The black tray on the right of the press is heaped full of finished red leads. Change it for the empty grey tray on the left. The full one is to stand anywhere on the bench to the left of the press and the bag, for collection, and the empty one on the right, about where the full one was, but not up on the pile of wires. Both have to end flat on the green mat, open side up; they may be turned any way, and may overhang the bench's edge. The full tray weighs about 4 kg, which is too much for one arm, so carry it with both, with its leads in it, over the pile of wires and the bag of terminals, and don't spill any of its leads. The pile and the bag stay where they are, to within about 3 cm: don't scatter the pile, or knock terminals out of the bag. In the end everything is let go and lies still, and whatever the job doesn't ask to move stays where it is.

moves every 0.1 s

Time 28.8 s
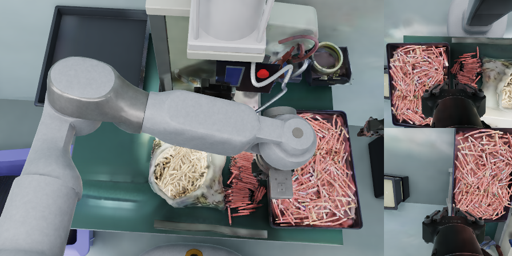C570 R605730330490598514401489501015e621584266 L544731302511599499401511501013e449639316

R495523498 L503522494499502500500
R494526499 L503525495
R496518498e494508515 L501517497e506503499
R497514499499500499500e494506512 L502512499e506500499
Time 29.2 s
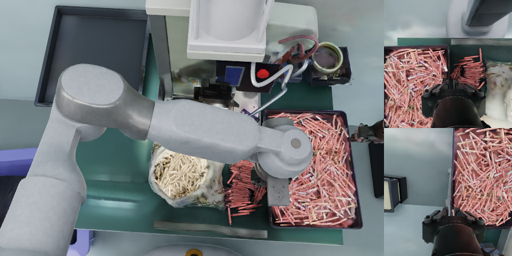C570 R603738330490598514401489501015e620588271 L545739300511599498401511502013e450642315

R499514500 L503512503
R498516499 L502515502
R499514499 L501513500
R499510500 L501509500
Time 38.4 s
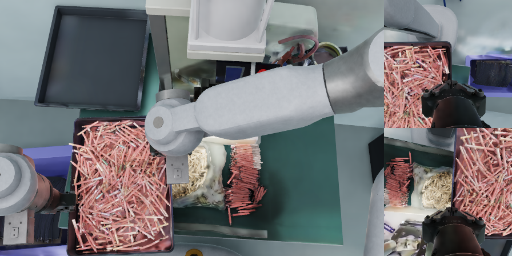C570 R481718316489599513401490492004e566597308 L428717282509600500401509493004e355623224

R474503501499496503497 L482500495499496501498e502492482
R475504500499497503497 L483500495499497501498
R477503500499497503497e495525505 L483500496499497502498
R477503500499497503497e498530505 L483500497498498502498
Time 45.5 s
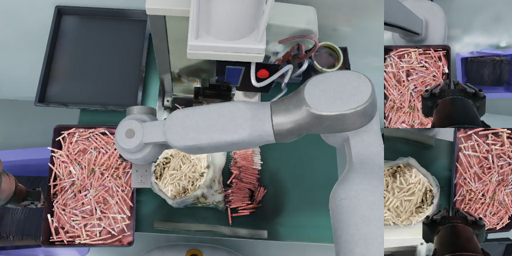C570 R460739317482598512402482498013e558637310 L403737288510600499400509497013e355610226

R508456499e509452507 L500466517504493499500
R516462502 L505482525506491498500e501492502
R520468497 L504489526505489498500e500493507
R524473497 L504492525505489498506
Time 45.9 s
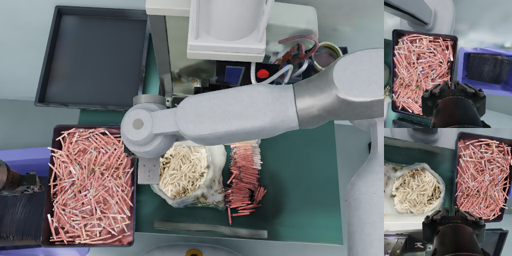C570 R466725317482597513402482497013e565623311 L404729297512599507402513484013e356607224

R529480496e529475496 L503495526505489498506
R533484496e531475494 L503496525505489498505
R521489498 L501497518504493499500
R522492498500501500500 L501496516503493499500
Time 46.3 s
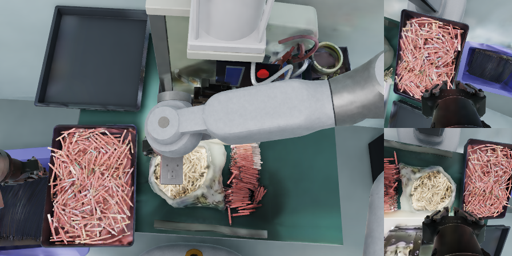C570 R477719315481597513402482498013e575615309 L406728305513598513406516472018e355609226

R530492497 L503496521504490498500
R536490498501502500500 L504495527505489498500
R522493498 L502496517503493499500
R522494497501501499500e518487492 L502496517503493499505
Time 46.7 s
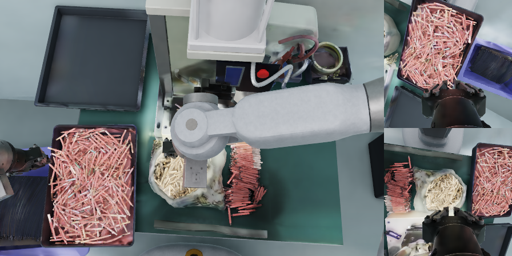C570 R488717314482597514402482500013e586612305 L407727312513597520411520460019e355611229

R530494499e524485488 L502497520504490498505
R537493499501502499500 L504497524505489498500
R524495499 L502497516503493499500
R523495498501502500500 L504498514503493498500
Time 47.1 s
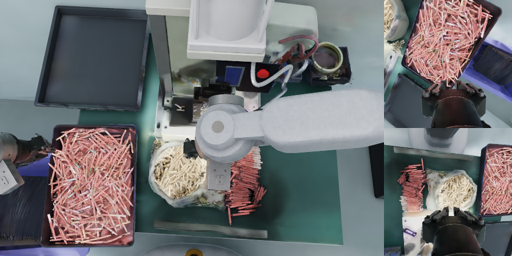C570 R500715313484597515401483502013e595608300 L409726319513596526417525450023e355613231

R530495499501502499500 L503498519503489498500
R537495499501503499500 L505499522503488497500
R523496500 L503499515503493498500
R523496499501501499500 L502499514503493498500
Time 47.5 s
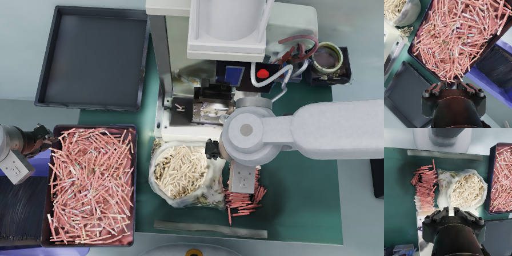C570 R511713313485597517401484505013e605606293 L410726326512594531426529440023e355616235

R530495499501502499500 L505500516502490498500
R537494499501503499500 L507501518502488497500
R523496499 L504500513502493498500
R523496499501502500500 L503501512502493498500
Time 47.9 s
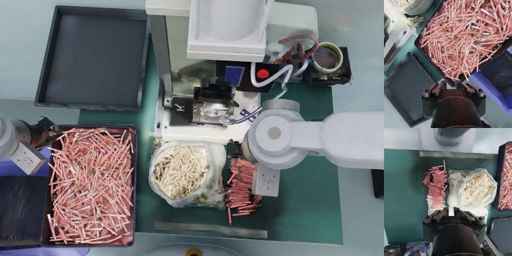C570 R523711312487597518401486507013e614604284 L412727331510593535435533431023e355618239

R530495499501502499500 L505502515502489497500
R536494499501503499500 L507503517502488497500
R522496499 L504502511501493498500
R523496499501502500500 L504503510501493498500
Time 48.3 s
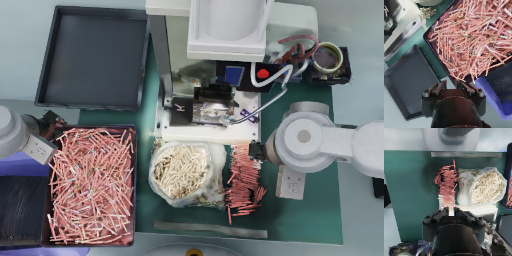C570 R534710311489597520401487510013e623604273 L414728336509592537447536423023e356621244

R530495499501502499500 L504503514501490497500
R537494500501503499500 L508504515501489496500
R523496500 L503502511501493498500
R523496502501502500500 L504502511502493498500
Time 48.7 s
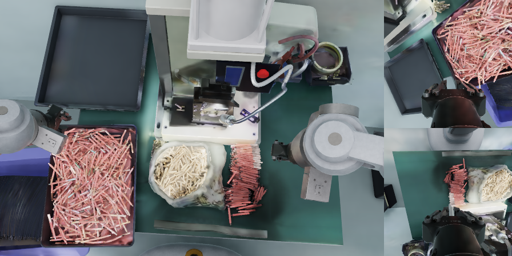C570 R546708311491597521402488512013e630605261 L416730341507592539459539417023e357624249

R530495504501502499500 L505503514502489497500
R536495505501504499500 L508504515501488496500e504518511
R523496504 L504502511501493498500e503514506
R522496508501502500500 L503503510501492498500
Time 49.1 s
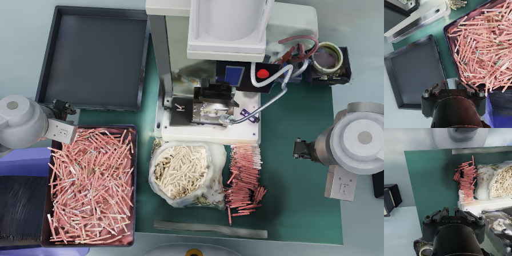C570 R557707312492597522402489515013e635607250 L419732345505591541472541413023e358629253

R529495512502502499500 L504503513501489497500
R536495515502504499500 L508504516502489496500
R522496509 L503502512501493498500
R522496511501503499500 L502502510501493498500
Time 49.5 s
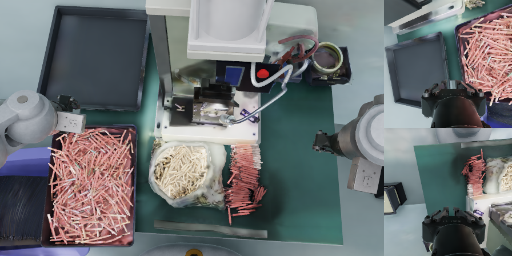C570 R568705315494597523402490518013e637609241 L421733349504591542486542411023e360633257

R526496514 L502501511501491498500
R530496517502503499500 L505502512501492498500
R523496514502503500500 L504501510501494498500
R517497510 L501500506501497499500
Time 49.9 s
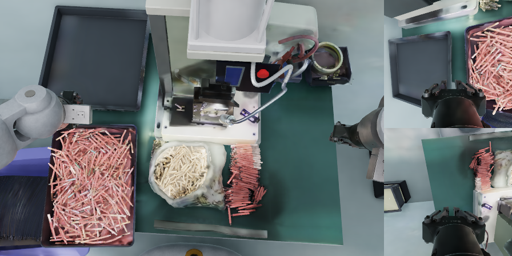C570 R578704320496597525402491520013e638610236 L423734353502590543496543410023e361636260

R515497509501502500500 L499499503
R514497509e500496498 L499499502
R511497507e500496499 L499499502
R510498506 L500499502
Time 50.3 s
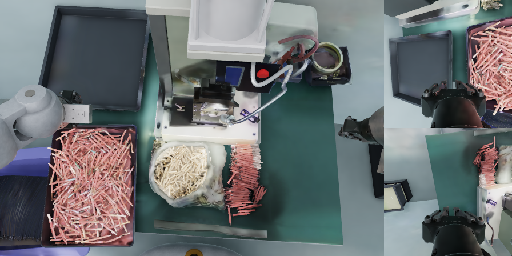C570 R583704322496597525403491522013e638610235 L422734353502590543496543410023e361637260

R507498505500501499500 L500499501
R506498504
R505498504 Le500505497
R505498504 Le500505497
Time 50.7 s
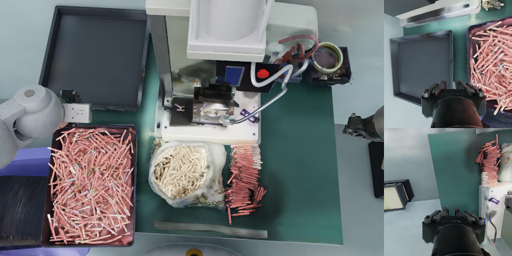C570 R585703323498597525403492522013e638610235 L422734353502590544496544410023e361637259

R506498504
R504499503
R501499502
hold
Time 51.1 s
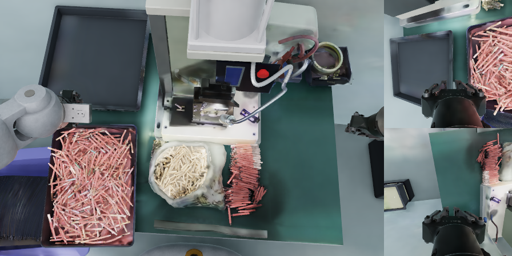C570 R586703324498597525403492523013e638610234 L422734353502590544496544410023e361637259

hold
hold
hold
hold
L500506503
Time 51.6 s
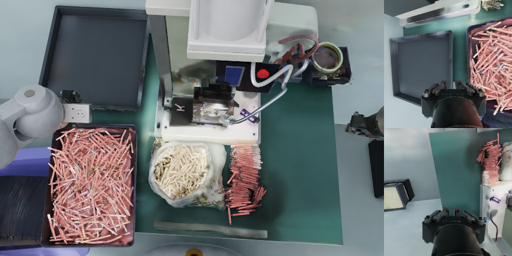C570 R586703324498597525403492523013e638610234 L423734353502590544496544410023e362638260

L501513506
L500523511
L499530513500501500500
L498529512
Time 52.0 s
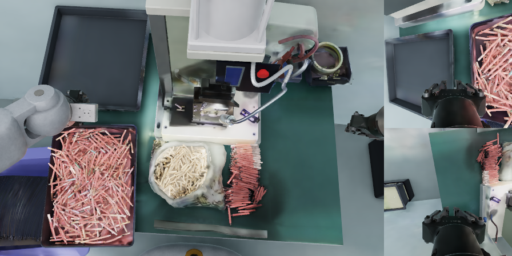C570 R586703324497597525403492523013e638610234 L424743358503590544495544410023e364643263

L496524510
L497515507501499500493
L497509503500500500493e502509498
L498504500500500500479e501506497
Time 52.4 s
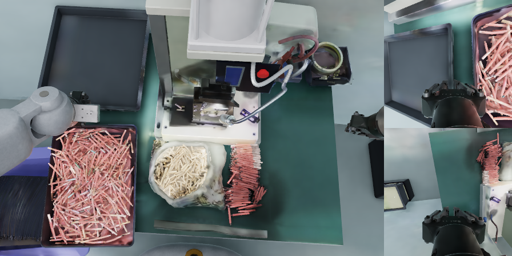C570 R586703324497597525403492523013e638610234 L423749360503590544495544410015e366647264

L500501501500499500483
L499500501500500500490
L499500501501500500490
L499499501501500500490
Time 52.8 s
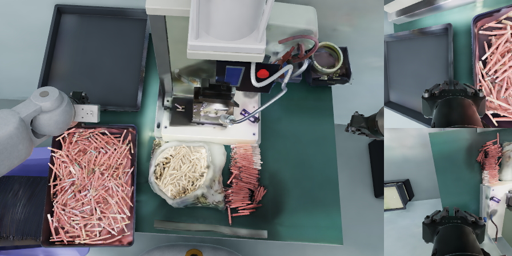C570 R586703324497597525403492523013e638610234 L424749360503590544495544410011e366647264

hold
hold
L500492501
L500485501
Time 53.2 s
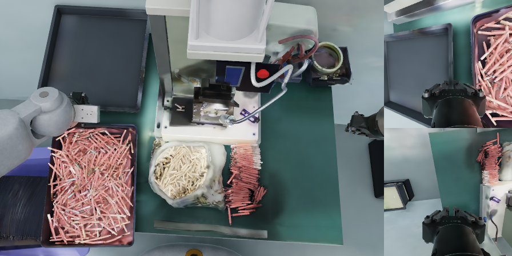C570 R586703324497597525403492523013e638610234 L423748359503590543495543410011e366646263

L499469502
L500456504
L500447506
L502445505
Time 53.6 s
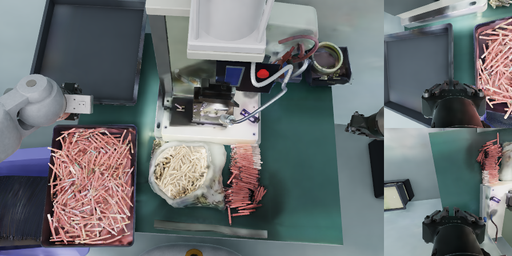C570 R586703324497597525403492523013e638610234 L423733358503590543496543410011e363641262

L502445504503500500490e494489491
L502444505503500500490e495491491
L502451504
L500456504
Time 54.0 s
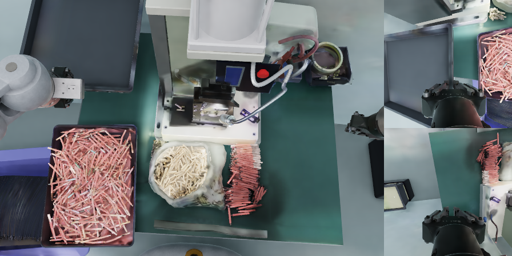C570 R586703324497597525403492523013e638610234 L423714359503590543496543410011e361637260

L499474504
L499488504
L500497501
L500497501
L499497502
L499497502
L499497502
L499497501
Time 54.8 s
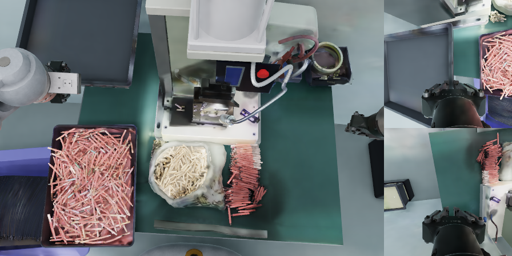C570 R586703324497597525403492523013e638610234 L423710359503590544495545411011e361635260

L500498501
hold
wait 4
L493499496500503500490
L487499492500506500490
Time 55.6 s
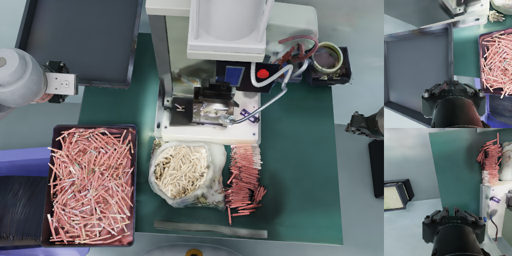C570 R586703324497597525403492523013e638610234 L422709359504589545493545411011e360633257

L476500484499509500490
L473501478498511500490
L472501479498509501490
L476502479499509501490
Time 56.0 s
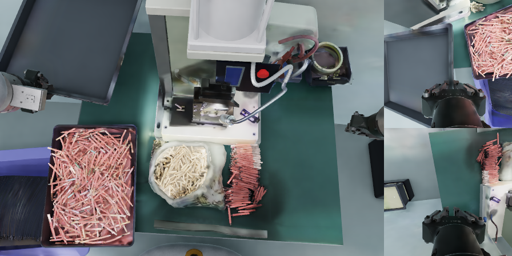C570 R586703324497597525403492523013e638610234 L412709353509590543481544412011e356624246

L477505475499510500490
L474508470498510501490
L482506479498506501490
L485507479498506500490
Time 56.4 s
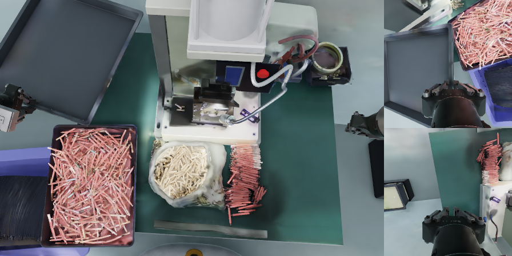C570 R586703324497597525403492523013e638610234 L403710343515590540468543416011e355613235

L485509474499508499490
L477512467499507500490
L485509477499505500490
L487509476498506500490e505477491
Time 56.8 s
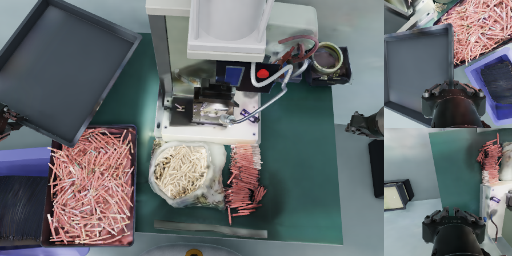C570 R586703324497597525403492523013e638610234 L397713334519590538459543419011e356604227

L485510472499509499490e506472490
L477511466499509501490
L485508480499504500490
L488508478498506500490
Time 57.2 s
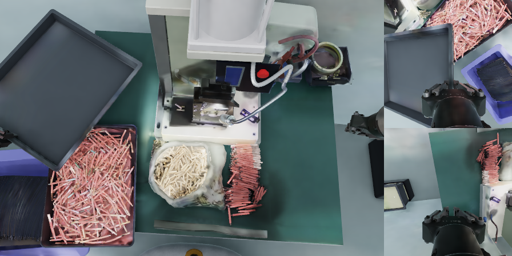C570 R586703324497597525403492523013e638610234 L391716325522591536451542424011e358596224

L487509472499512499490
L484509470499510500490
L487508473499512500490
L493507473499517500490
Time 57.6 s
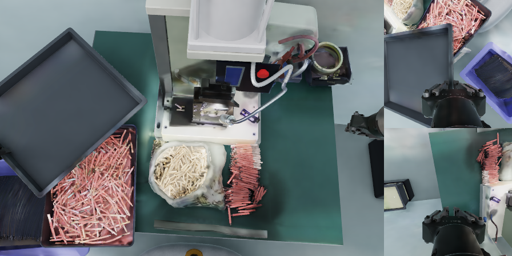C570 R586703324497597525403492523013e638610234 L387718314530590530434543438011e360591221

L497507475498517500490
L501504480499517500490e502492507
L508502485500518499490e501492511
L510502486499518499490
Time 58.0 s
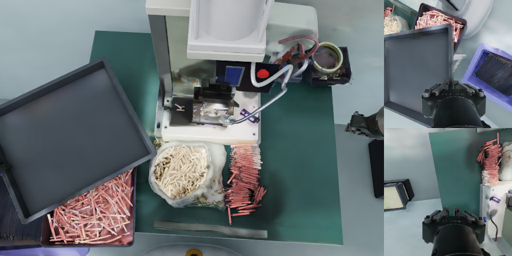C570 R586703324497597525403492523013e638610234 L388720307536591521421542456011e360589223

L512501489499517499490
L516501491499518499490
L519501492500518499490e499498515
L521501493500518499490e500495519
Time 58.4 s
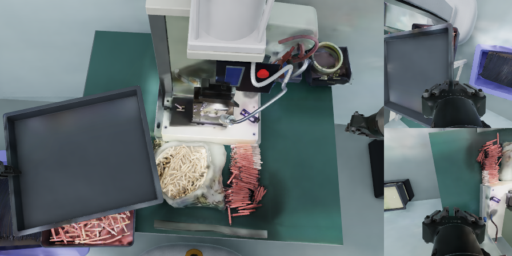C570 R586703324497597525403492523013e638610234 L394720303541591509411542482011e359590227

L527501490499517500490
L536501491499515499490
L531501493499510498490e501497516
L530501493498506499490e502494516
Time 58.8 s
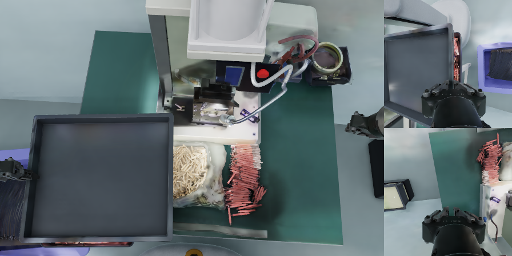C570 R586703324497597525403492523013e638610234 L405720301542591502409542499011e359590232

L532501494499505500490
L540500494499505499490
L527501494499503498490e502496513
L527500494e504491516
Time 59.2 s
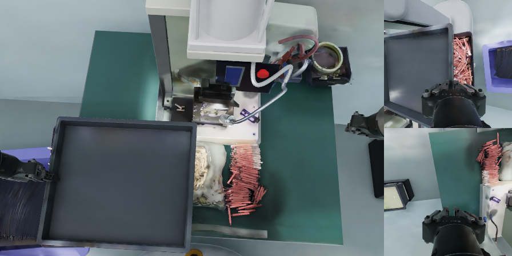C570 R586703324497597525403492523013e638610234 L417720300542591499409542504011e359590237

L530502494
L541501494
L530500494e501501513
L528500495e502498516
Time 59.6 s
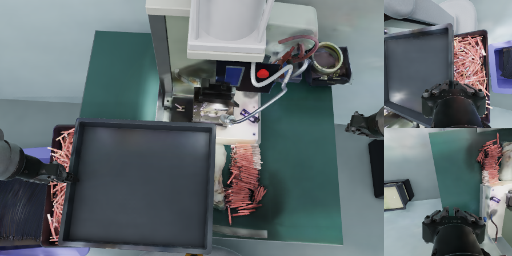C570 R586703324497597525403492523013e638610234 L429720299542591500409542505011e359592241

L531501495
L541500493
L530500493
L528500495e498514511
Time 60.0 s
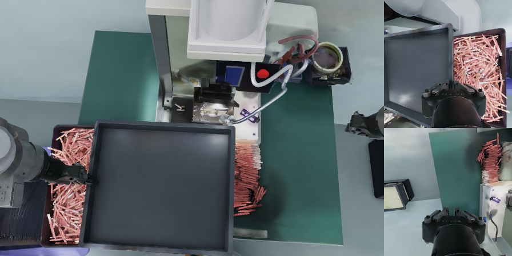C570 R586703324497597525403492523013e638610234 L441720298541591499409541505011e358599244

L532501496e496528511
L540501493
L529500493
L528499495e510479536
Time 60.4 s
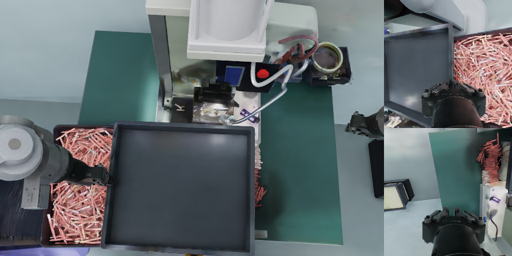C570 R586703324497597525403492523013e638610234 L453720298542591500409542504011e357609248

L533501496e520458559
L539501491
L526502490
L525501492
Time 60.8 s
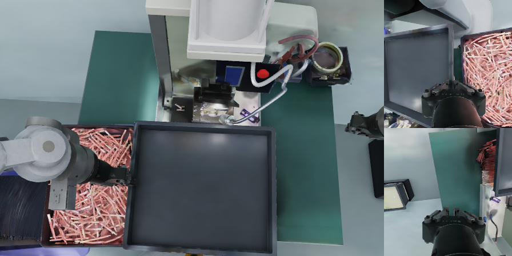C570 R586703324497597525403492523013e638610234 L465720297542591500409542504011e366597268

L531502494
L538501493
L525501493
L525501494
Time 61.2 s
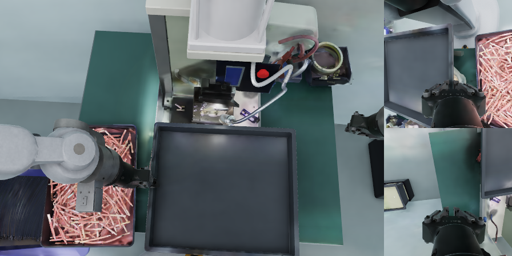C570 R586703324497597525403492523013e638610234 L477720296542591499409542504011e375595282

L531502495
L536501495
L522502496
L522502498
